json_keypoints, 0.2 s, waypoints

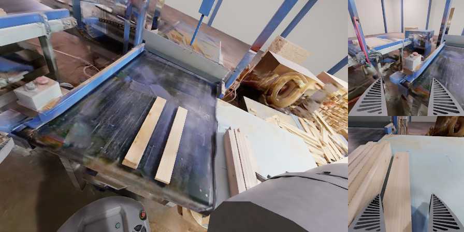R 80 -781 21, 65 -40 -64, -52 -85 0, 120. L 350 253 194, 93 -2 -38, -2 -100 0, 119. Base. Head -29 51. Camera 68 -4 613, 54 -48 -69, -35 -87 33
{"right": {"points": [1.6, -733.1, 98.5, 116.2, -721.5, 21.0, 43.8, -840.7, 21.7]}, "left": {"points": [238.7, 255.0, 239.6, 348.4, 183.2, 194.6, 351.2, 322.1, 194.2]}, "base": [0.0, 0.0, 0.000], "head": [-0.500, 0.884]}

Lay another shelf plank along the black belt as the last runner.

{"right": {"points": [2.1, -733.1, 98.2, 116.1, -722.5, 20.7, 44.7, -839.8, 21.3]}, "left": {"points": [238.9, 255.0, 239.5, 348.6, 183.2, 194.5, 351.4, 322.1, 194.0]}, "base": [-0.1, 0.0, 0.000], "head": [-0.500, 0.881]}
